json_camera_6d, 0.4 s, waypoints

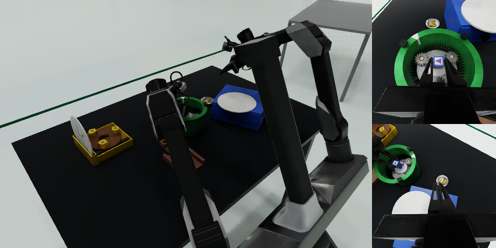R 158 -233 1174, -76 41 51, 22 -57 79, 0. L -5 -66 1108, 48 2 88, 83 33 -46, 24. Camera 694, 0 -81 -59
{"right": {"position": [0.158, -0.233, 1.174], "rotation": [-0.610, -0.716, -0.340, 0.225, -0.568, 0.792], "gripper": 0.000}, "left": {"position": [-0.005, -0.066, 1.108], "rotation": [0.294, -0.945, -0.145, 0.826, 0.327, -0.460], "gripper": 0.024}}

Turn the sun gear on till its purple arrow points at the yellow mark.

{"right": {"position": [0.158, -0.233, 1.174], "rotation": [-0.610, -0.716, -0.339, 0.225, -0.567, 0.793], "gripper": 0.000}, "left": {"position": [-0.004, -0.064, 1.108], "rotation": [0.202, -0.973, -0.109, 0.920, 0.227, -0.320], "gripper": 0.013}}
